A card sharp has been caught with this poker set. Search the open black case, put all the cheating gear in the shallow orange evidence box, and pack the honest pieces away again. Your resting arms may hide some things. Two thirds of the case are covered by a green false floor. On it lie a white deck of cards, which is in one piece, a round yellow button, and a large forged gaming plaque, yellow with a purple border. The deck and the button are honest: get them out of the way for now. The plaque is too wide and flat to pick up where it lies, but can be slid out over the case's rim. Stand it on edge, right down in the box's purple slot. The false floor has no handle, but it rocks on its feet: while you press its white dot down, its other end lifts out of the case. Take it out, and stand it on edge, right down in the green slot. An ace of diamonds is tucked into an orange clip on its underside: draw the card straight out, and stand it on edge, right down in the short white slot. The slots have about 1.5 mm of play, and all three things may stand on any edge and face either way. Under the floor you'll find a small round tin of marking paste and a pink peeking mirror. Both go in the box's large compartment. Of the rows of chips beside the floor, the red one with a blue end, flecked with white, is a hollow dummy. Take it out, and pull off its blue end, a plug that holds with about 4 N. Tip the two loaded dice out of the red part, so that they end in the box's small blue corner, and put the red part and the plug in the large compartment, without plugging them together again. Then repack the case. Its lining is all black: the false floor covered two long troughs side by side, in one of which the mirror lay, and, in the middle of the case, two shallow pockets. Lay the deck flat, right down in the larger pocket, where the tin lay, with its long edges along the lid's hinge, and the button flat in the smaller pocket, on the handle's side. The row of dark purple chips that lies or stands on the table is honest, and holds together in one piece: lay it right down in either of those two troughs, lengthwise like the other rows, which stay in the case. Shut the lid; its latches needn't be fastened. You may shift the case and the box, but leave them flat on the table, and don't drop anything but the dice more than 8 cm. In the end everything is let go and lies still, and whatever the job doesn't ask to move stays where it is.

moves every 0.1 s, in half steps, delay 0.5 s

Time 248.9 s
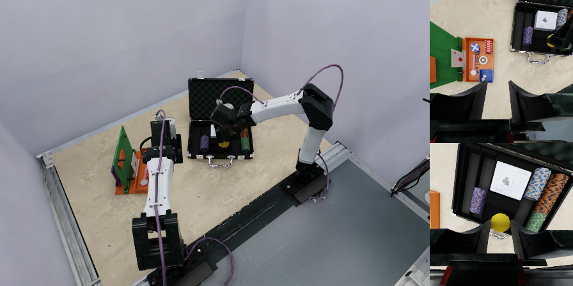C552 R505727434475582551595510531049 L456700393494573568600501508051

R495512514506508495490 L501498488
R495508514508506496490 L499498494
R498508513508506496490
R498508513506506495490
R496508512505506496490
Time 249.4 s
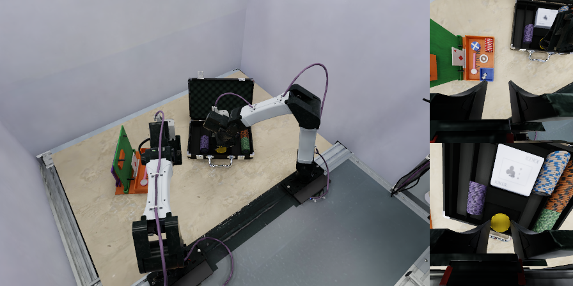C552 R504734433483586549596504528049 L456700391495573568600501507051

R495504514507506497490
R499500512507506497490
R499498512507506497490
R500498510506506499490
R500498510506506499490
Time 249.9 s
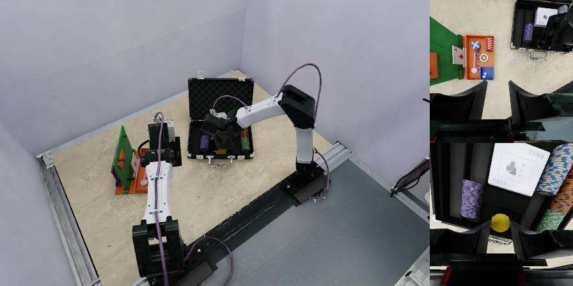C552 R504738433486587548596500527049 L456699390495573568600501507051

R503498510506506499490
R503498510506504499490
R503498507506504499490
R502498504
hold
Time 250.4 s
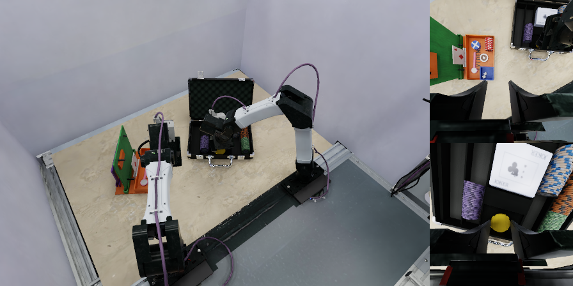C552 R503738433486586548596500527049 L456699390495573568600501507051

hold
hold
hold
hold
hold
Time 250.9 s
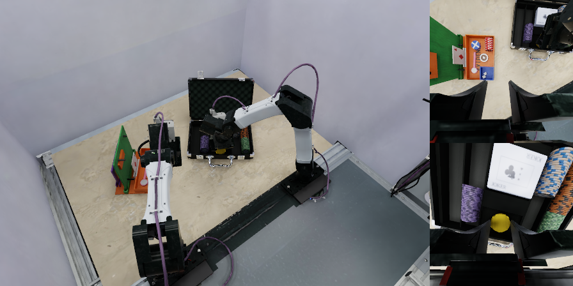C552 R504738435488585551597499524049 L456699390495573568600501507051

hold
hold
hold
R499498502500498500514
R499498502500498500512
R498498499500498500510
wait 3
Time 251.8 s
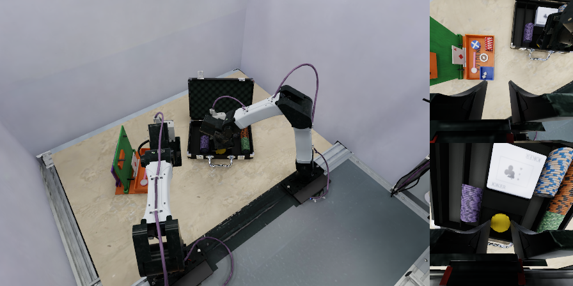C552 R504738435488585551597499524049 L456700390495573568600501507051

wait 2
R500476500503500507500
R500452500502500514500
R515420513507492522500
R534394529510484527500
R554404541509474521500
R561426553508468516500
R554458548506464509500
R551472542505456503500
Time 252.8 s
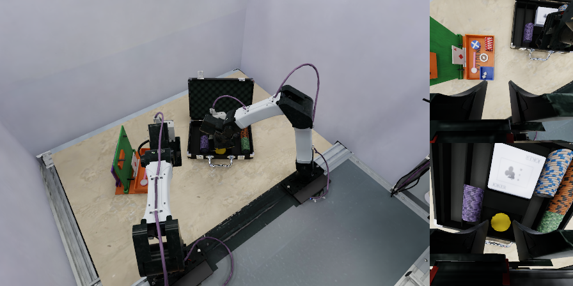C552 R503734435485584552597502525060 L456700390495573568600501507051

R547470538505452506500
R541466536507454507500
R539458538507450510500
R538458539509448511500
R533466536507450510500
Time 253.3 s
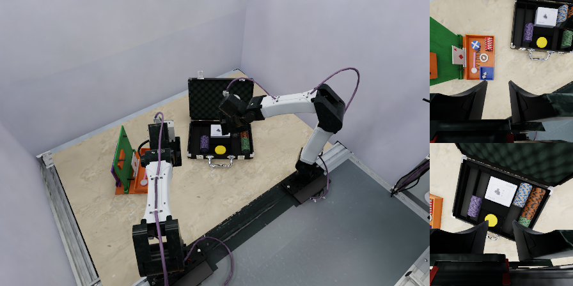C552 R515718444470578554592509538060 L456700391495573568600501507051

R535466537507448510500
R534464534507444510500
R530464531507446510500
R531452536511446513500
R525444537511442515500
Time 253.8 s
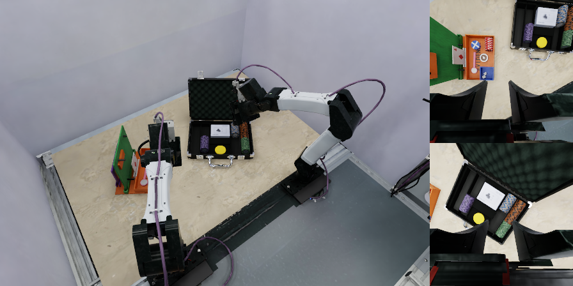C552 R527710454457575550582509556060 L456700391495573568600501507051

R522450535510446514500
R523456541508444513500
R524466539506442512500
R521474532504446512500
R521472537505446513500
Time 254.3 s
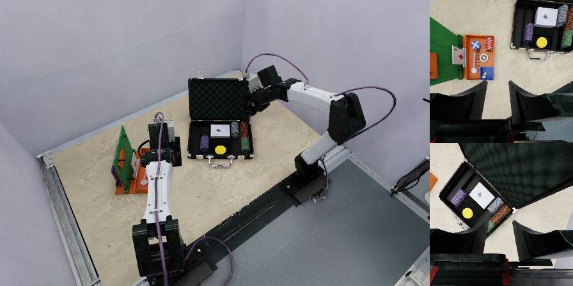C552 R537704463446572542567507574060 L456700391495573568600501507051

R514472532505446513500
R513472534504448515500
R506482516500460514500
R500488507498466516500
R495490504497470515500
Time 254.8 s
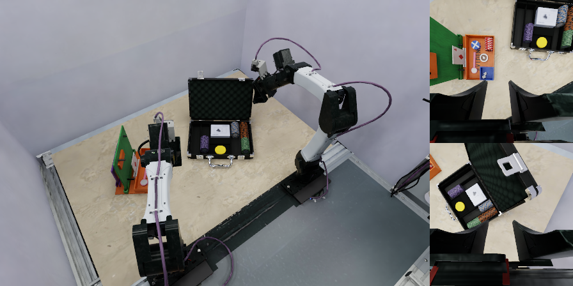C552 R545696475436569532548504588060 L456700391495573568600501507051

R495488511498472516500
R497488515498478516500
R497492508497480515500
R495492504496482517500
R495490507496484517500
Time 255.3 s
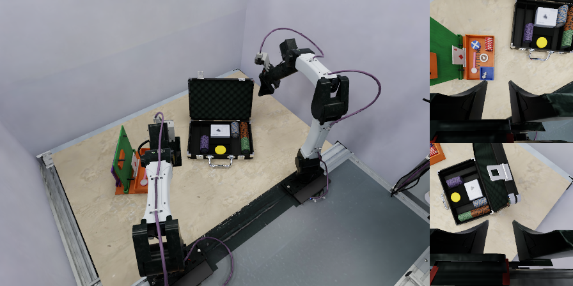C552 R548693483430568520529501596060 L456700391495573568600501507051

R495490507496486517500
R495490507496486517500
R493492503494488515500
R492494497494492515500
R491496491493494517500
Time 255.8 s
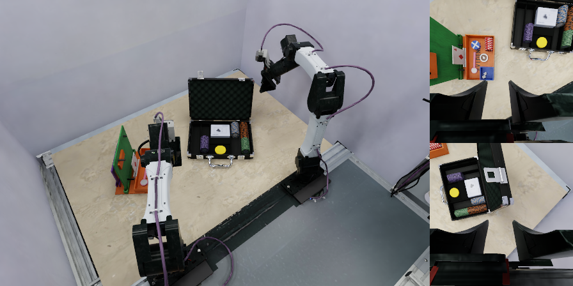C552 R549692487428567515520500598060 L456700391495573568600501507051

R491494491493496517500
R491494491493496517500
R491494491494498515500
R492496494494498515500
R491498496495498511500
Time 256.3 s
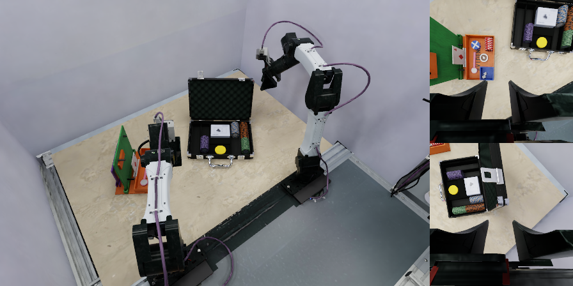C552 R550692489427567512515499599060 L456700391495573568600501507051

R491500496496498509500
R493504495497498505500
R496502495
R500502497
R501504498
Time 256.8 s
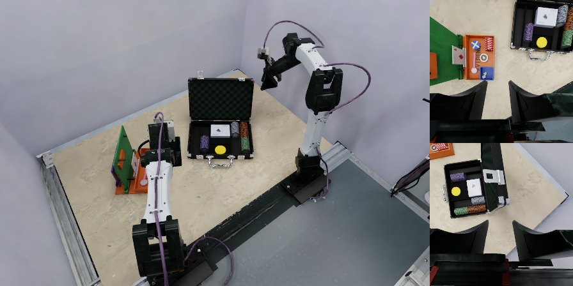C552 R549690489424564511515501599060 L456700391495573568600501507051

R501504498
R501504498
hold
hold
hold
